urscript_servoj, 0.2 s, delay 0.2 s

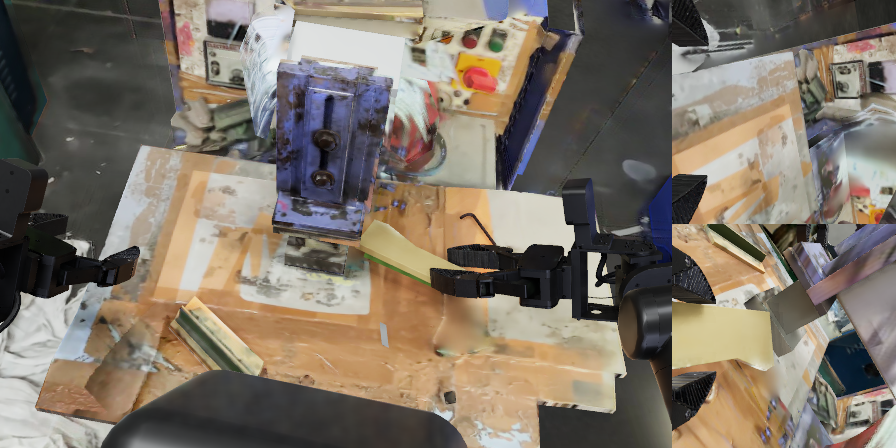R joints -34 -39 25 -84 -35 42 60, 528 -137 82, 20 88 -43, 84 -38 -39, 61. L joints 2 23 18 -136 8 77 -33, 476 324 95, 76 -24 -60, -28 -96 2, 105. Camera -6 -10 841, 60 3 -80, 15 -99 7
servoj([-0.5921, -0.6792, 0.4318, -1.4695, -0.6182, 0.7313, 1.0498]) # right
rq_move(106) # right
servoj([0.0365, 0.3944, 0.3130, -2.3714, 0.1356, 1.3436, -0.5673]) # left
rq_move(0) # left

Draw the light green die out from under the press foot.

servoj([-0.6009, -0.6862, 0.4195, -1.4919, -0.6309, 0.7520, 1.0487]) # right
rq_move(142) # right
